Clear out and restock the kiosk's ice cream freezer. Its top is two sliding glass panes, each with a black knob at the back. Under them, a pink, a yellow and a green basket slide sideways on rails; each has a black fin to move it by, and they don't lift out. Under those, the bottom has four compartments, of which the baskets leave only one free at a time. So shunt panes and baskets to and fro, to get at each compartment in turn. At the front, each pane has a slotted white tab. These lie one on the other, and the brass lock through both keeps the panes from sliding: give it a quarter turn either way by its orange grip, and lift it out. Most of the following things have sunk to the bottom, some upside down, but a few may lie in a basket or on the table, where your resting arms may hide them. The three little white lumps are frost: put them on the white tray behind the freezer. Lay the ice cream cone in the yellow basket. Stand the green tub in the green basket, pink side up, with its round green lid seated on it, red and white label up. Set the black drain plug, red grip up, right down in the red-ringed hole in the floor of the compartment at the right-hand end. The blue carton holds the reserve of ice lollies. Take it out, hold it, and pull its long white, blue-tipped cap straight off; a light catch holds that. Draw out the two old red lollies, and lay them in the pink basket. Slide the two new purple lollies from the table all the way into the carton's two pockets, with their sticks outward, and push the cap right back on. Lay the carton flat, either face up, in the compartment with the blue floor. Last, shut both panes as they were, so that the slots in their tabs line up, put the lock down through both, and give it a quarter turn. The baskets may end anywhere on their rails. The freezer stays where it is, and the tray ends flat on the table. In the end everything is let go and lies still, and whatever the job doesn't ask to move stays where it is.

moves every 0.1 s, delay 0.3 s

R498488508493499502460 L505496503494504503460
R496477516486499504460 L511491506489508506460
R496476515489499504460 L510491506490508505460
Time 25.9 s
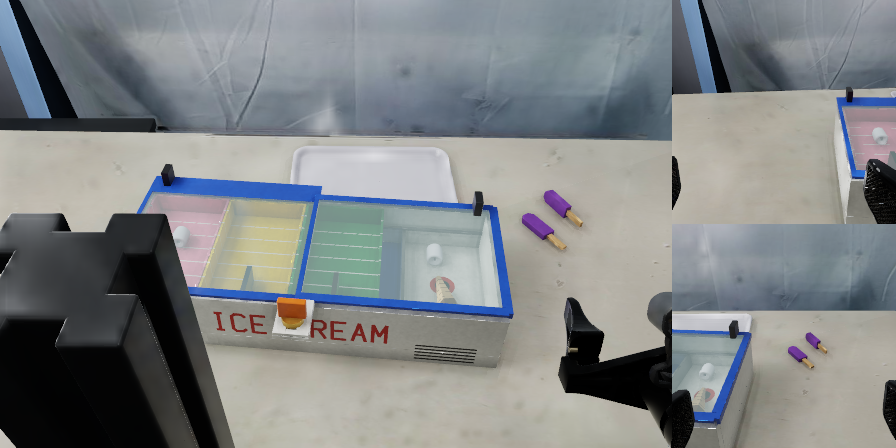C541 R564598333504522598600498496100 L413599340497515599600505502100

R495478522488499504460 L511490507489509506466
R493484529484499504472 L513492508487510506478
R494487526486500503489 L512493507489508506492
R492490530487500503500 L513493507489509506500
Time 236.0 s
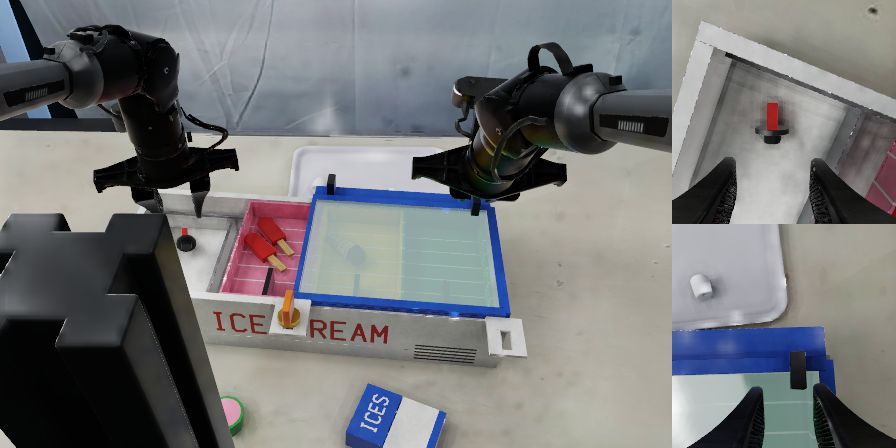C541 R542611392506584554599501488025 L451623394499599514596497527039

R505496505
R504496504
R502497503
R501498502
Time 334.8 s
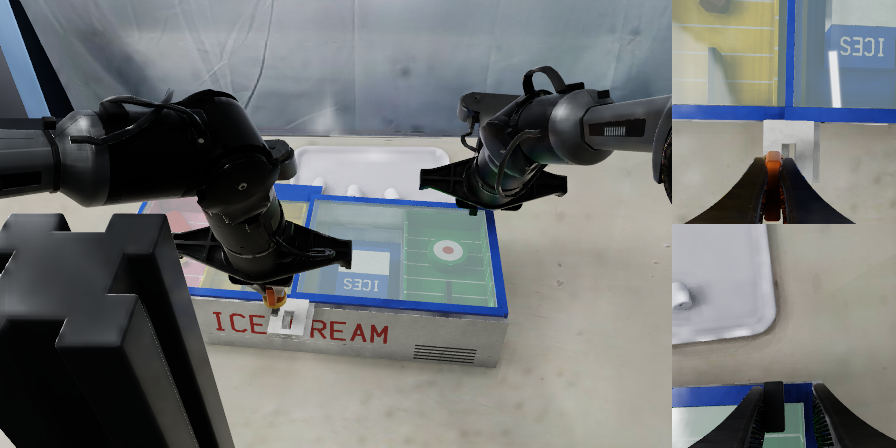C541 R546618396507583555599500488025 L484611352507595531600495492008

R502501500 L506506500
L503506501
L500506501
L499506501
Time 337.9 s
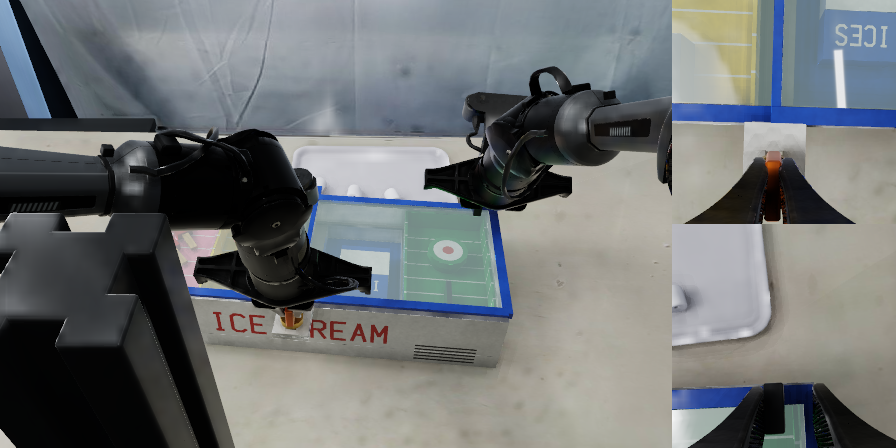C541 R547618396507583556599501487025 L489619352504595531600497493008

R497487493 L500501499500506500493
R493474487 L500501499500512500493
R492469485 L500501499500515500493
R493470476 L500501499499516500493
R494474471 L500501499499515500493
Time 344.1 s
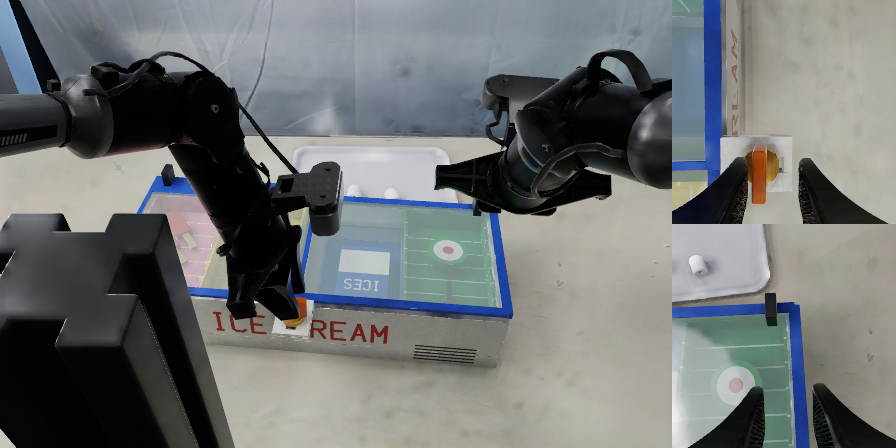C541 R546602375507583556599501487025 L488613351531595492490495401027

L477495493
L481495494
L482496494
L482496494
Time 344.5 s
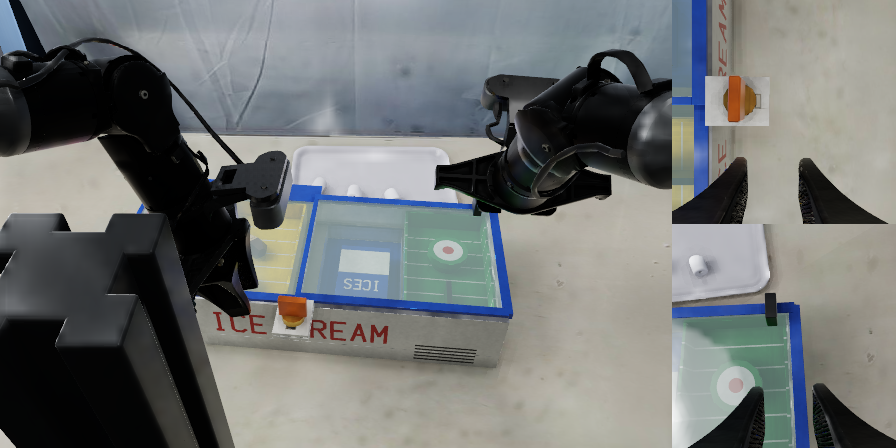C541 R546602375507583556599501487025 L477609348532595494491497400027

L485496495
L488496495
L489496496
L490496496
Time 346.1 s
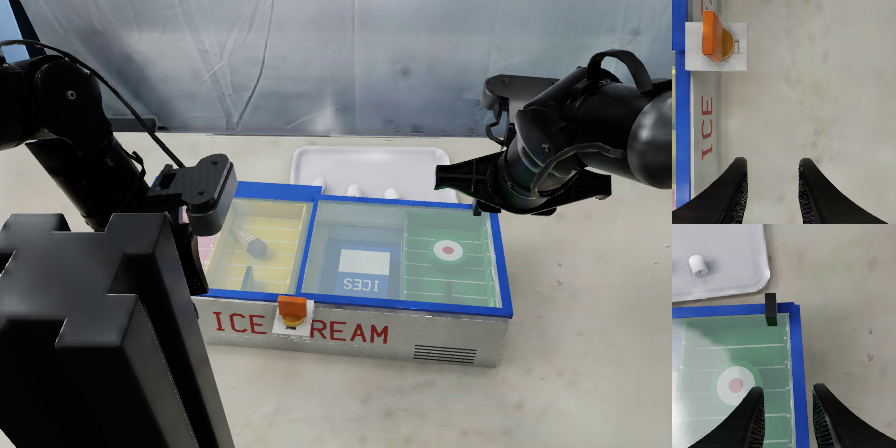C541 R546602375507583556599501487025 L466607345532594495490498400027

hold
hold
hold
hold
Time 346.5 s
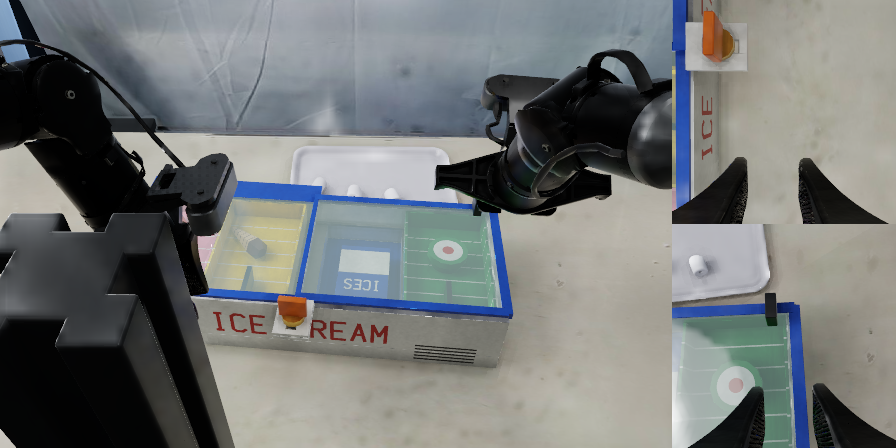C541 R546602375507583556599501487025 L466607345532594495490498400027

hold
hold
hold
hold
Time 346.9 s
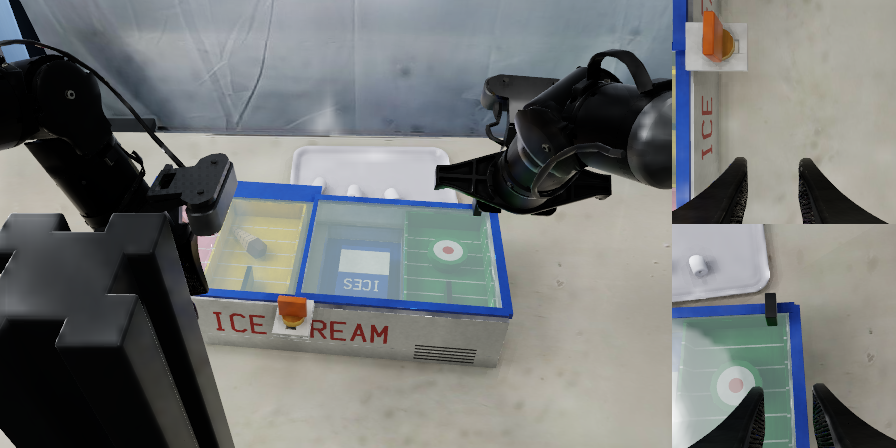C541 R546602375507583556599501487025 L466607345532594495490498400027

hold
hold
hold
hold
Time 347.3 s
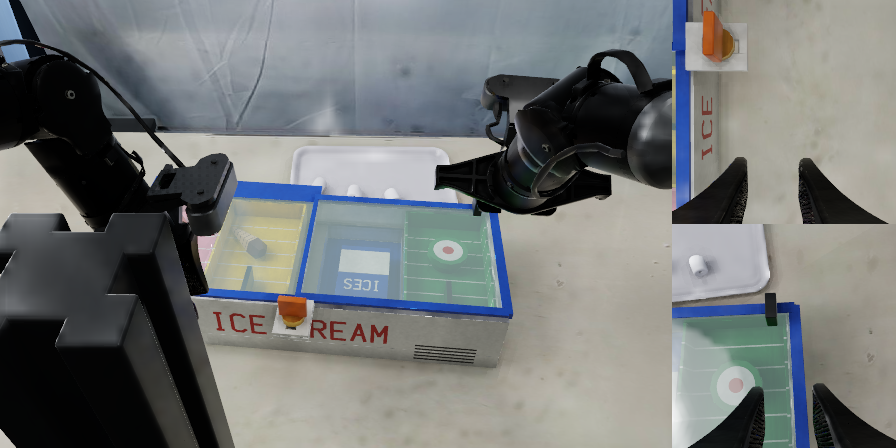C541 R546602375507583556599501487025 L466607345532594495490498400027

done
